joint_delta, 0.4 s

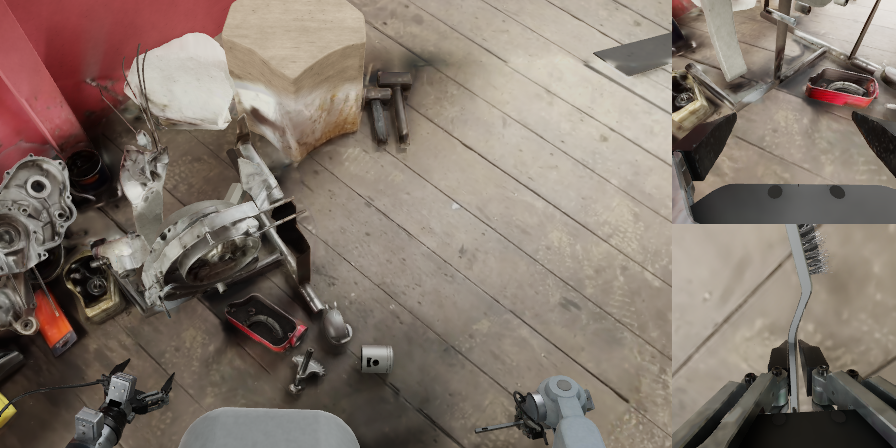R joints -83 38 24 84 136 -11 59, 229 -501 46, -1 -1 -100, -98 -19 1, 10. L joints 119 -61 -48 -115 -26 7 16, 304 325 229, 80 -23 -56, -26 -96 1, 101. Camera 29 -44 1500, 44 -1 -90, 2 -100 2

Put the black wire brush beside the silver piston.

R538543458555468567547490
